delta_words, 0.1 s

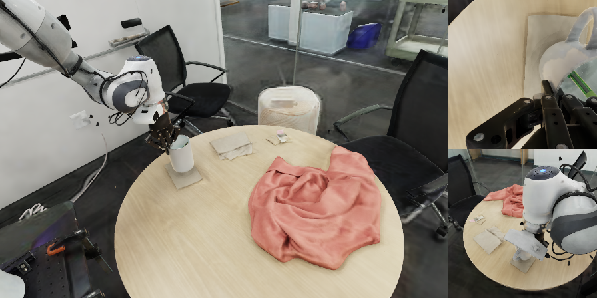R -257 597 774, 2 100 2, 86 -3 51, 5. Camera 722, -5 62 79, 100 9 0

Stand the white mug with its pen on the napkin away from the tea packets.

R left 4 down 9 near 5 tipaway 0 close 5
